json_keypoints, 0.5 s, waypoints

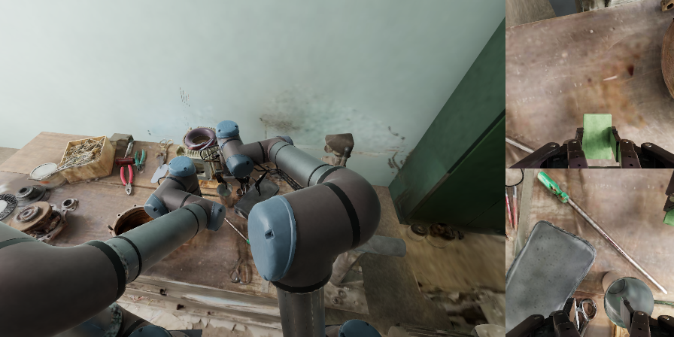R 566 70 132, 3 -1 -100, 6 100 -1, 59. L 436 213 87, 0 0 -100, 37 93 0, 36. Camera -56 7 905, 68 -2 -73, -3 -100 0
{"right": {"points": [561.9, 71.8, 251.5, 563.3, 30.7, 132.0, 568.2, 109.4, 131.0]}, "left": {"points": [436.3, 212.5, 207.2, 446.4, 238.6, 87.2, 425.9, 186.8, 87.2]}}

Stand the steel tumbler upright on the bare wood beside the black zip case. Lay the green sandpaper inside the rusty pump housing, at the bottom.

{"right": {"points": [532.8, -103.7, 237.8, 534.1, -136.6, 119.9, 563.9, -98.8, 119.5]}, "left": {"points": [432.0, 261.9, 285.0, 432.9, 274.1, 165.2, 433.9, 254.1, 164.9]}}
